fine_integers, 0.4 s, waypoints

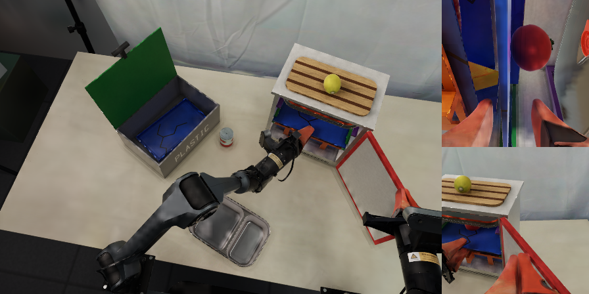R 222 -295 356, 95 -2 -30, -1 -100 2, 0. L 459 -146 130, 78 -63 2, -1 3 100, 31. Camera -19 33 970, 42 7 -90, 17 -99 0
22161,-29454,35557,25195,5,18411,0,45914,-14636,13009,14302,6953,6889,3121

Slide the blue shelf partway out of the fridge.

22162,-29483,35562,25187,-11,18411,0,47160,-15346,12588,14490,6954,6999,3222
